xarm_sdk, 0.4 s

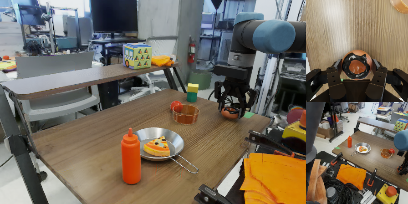R 476 -259 26, 0 0 -100, 100 -2 0, 56. Camera 245 400 302, 62 -70 -37, -74 -67 4
arm.set_servo_cartesian([476.4, -258.7, 25.7, -179.8, -0.2, 88.9])
arm.set_gripper_position(557)

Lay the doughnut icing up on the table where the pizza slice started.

arm.set_servo_cartesian([477.1, -259.5, 23.9, -179.8, -0.1, 88.9])
arm.set_gripper_position(158)
